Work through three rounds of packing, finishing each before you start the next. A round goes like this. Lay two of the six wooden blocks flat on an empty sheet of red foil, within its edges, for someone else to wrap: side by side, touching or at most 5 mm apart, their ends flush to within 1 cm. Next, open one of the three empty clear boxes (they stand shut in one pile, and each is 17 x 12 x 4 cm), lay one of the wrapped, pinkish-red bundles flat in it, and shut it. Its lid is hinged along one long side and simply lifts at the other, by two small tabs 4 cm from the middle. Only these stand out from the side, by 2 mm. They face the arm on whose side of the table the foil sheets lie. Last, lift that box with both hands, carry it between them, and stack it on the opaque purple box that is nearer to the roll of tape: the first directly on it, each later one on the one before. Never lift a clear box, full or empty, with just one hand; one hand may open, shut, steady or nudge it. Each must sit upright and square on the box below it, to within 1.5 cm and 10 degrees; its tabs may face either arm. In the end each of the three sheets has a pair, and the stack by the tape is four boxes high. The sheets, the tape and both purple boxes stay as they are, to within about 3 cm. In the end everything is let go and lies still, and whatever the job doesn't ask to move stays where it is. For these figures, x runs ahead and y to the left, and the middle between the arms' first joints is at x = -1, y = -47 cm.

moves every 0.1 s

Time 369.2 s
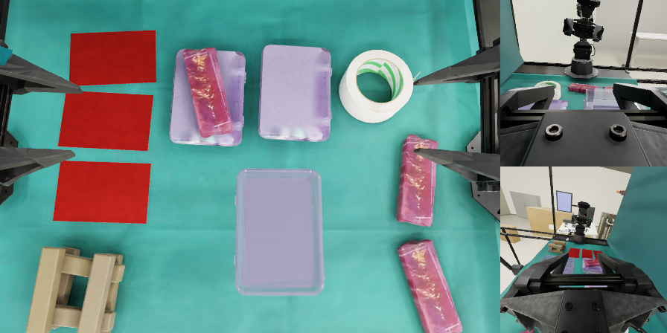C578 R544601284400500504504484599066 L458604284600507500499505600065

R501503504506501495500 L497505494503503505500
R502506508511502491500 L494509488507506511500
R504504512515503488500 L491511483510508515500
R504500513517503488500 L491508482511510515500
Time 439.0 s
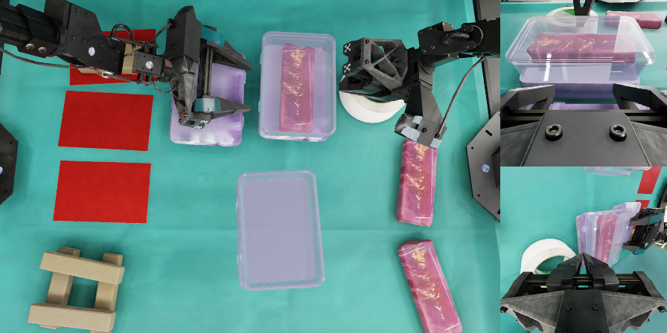C578 R541658315442582504419442507000 L503658316592540498503500600065

R518465495500500497500 L476480503500488499500
R522461491499500495500 L479477504501481498500
R524473483497501491540 L481477499500479499500
R525487477496503487540 L482478492498480499500
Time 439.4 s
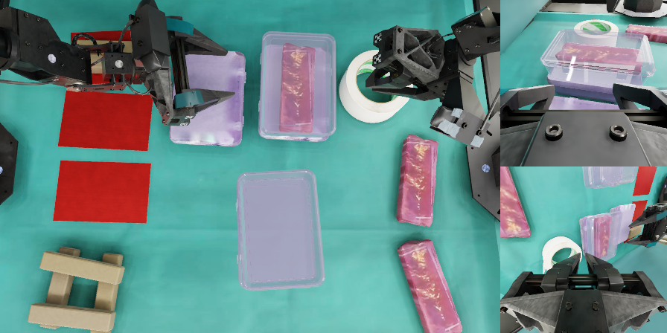C578 R549647310449586502415449514020 L495649318591537518481498598065

R516497481498502489540 L486487494497486500500
R515501478498500489535 L483495484494493505500
R518504475497501487522 L478499475492498511500
R516504476497501488510 L481501472493501511500
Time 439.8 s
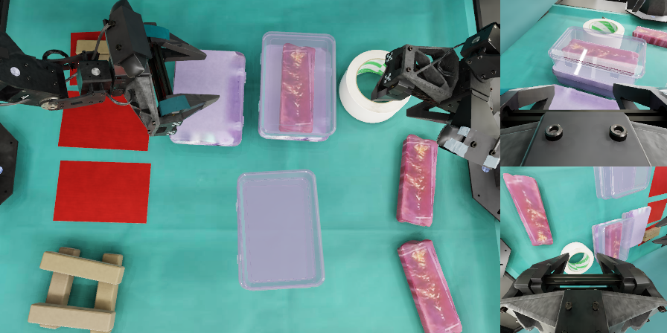C578 R556647302462592500410463521064 L489645314587543525472502596065

R519505474498499487500 L481503467493504513500
R522507471499500485500 L479507465492505515500
R520506473499499486500 L482506468493505514500
R521507473500497486500 L481506467494505514495
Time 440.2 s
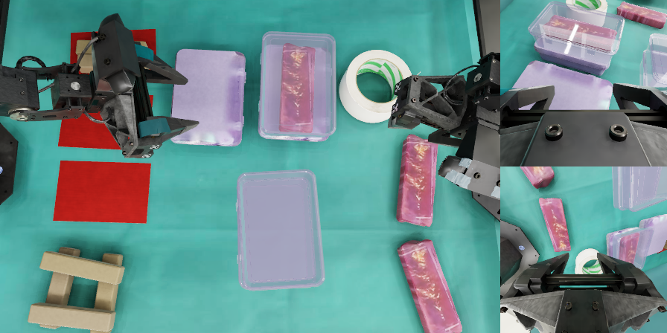C578 R563649293477597498405478524064 L482645304580557517475506597064

R523507472501497485500 L478507465493506516495
R520506474502496487500 L481506467494506515500
R519514476503495487500 L480507467494507516500
R519521478503495488500 L479506466495507517500
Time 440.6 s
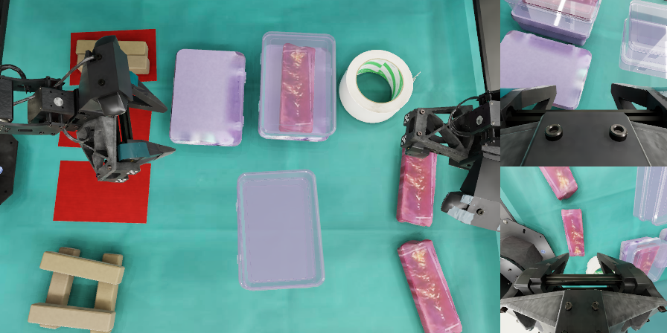C578 R570652284492600499403492522064 L473646293570571508480509598060

R515521481503495490500 L484503469495506514500
R509524489502496494500 L484501468497507514500
R502527495501497497500 L482501467497508515500
R500524498 L486500471498507513500
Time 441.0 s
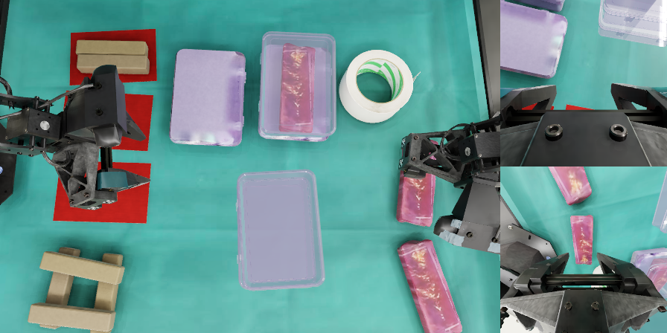C578 R573659281499600501402498519064 L466647283557582499486510598060

R500514498 L486500470499508514495
R500506498 L483499468499508516495
R500503499 L486500472500508513500
R500503499 L485499471500508513500
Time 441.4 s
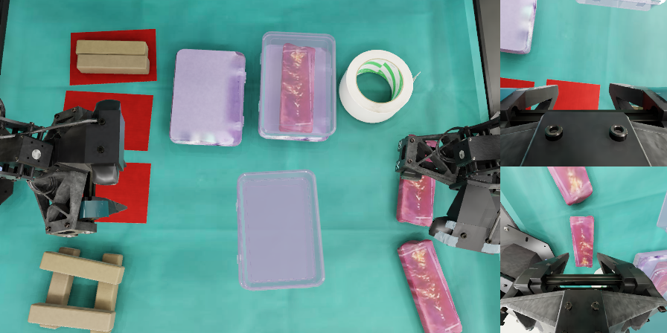C578 R573661280499600501402499519064 L459647273543590494493510599056

R500503499 L483499468501509515500
R500503499 L486499472501508513500
R500502499 L485501471503509514500
L482502469504509516500
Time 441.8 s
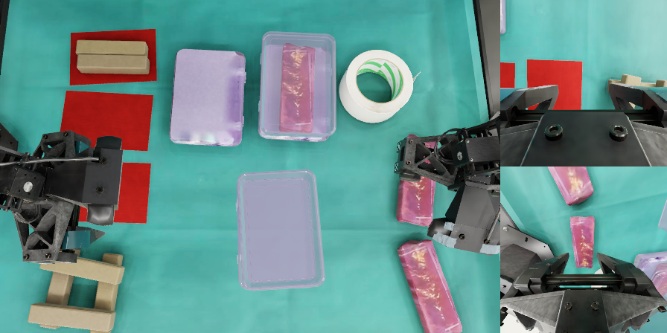C578 R574662280500600501402499519064 L452646264528596492501508600056

L486502473504508513500
L485502472505509513495
L483502470506510515495
L486502474505509512500
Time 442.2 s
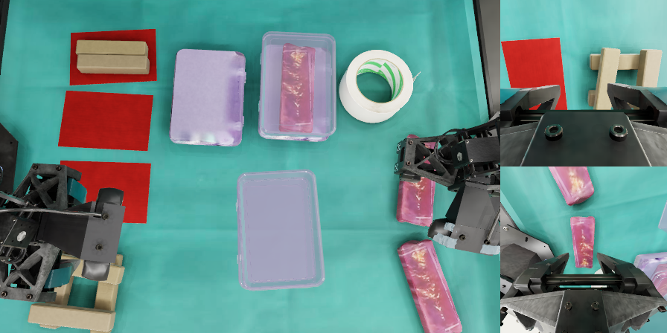C578 R574662280500600501402500518064 L445646255512599494512505599052

L487507477505508510500
L489512480506506510500
L489514479506507509500
L493511484505506507500
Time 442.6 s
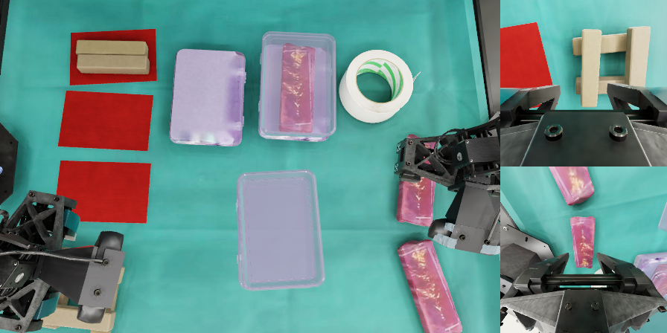C578 R574662280500600501402500518064 L440649249502600498519501598052

L497512491503503504500
L500513495503501503500
L501514496
L500515497
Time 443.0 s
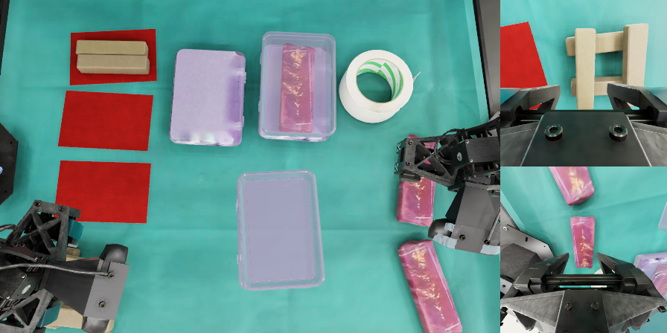C578 R574662280500600501402500518064 L441651247501600499521501598052

L499514498
L497515499502501502500
L497515499502501502500
L497513499502501502500
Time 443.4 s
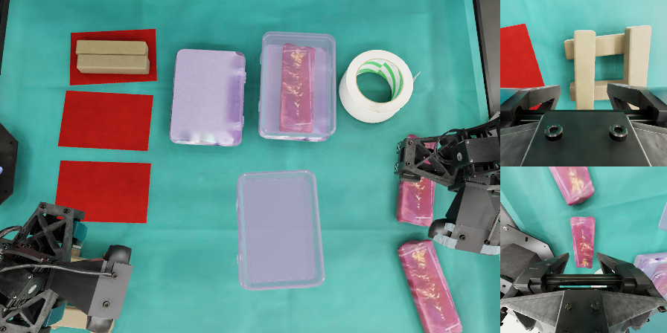C578 R574662280500600501402500518064 L441654247501600499521501598052

L497510499502501503500
L497508499502501503500
L497507500503501503500
L497507500503501503500
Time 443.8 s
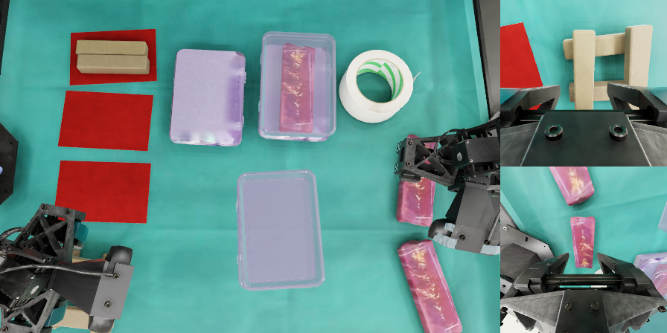C578 R574662280500600501402500518064 L441655247501600499521501598052

L498506499502501502500
L498506500502501502500
L498504499
hold
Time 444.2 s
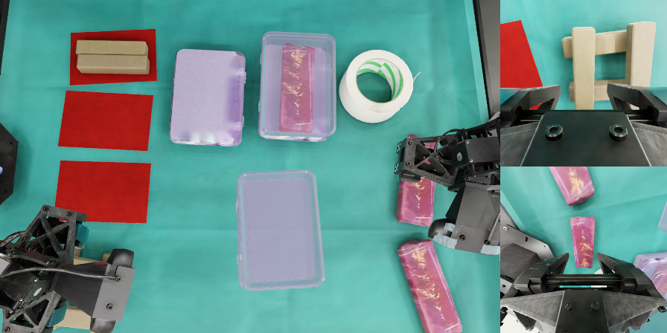C578 R574662280500600501402500518064 L440656247499600500522500598052

hold
hold
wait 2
L503504499500499499500
L504509497500498499500
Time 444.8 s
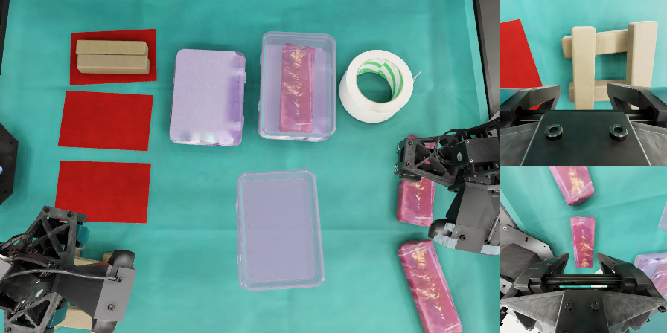C578 R574662280500600501402500518064 L440658246499600501521499598052

L503514498
L501516499
L500517501
L498518502
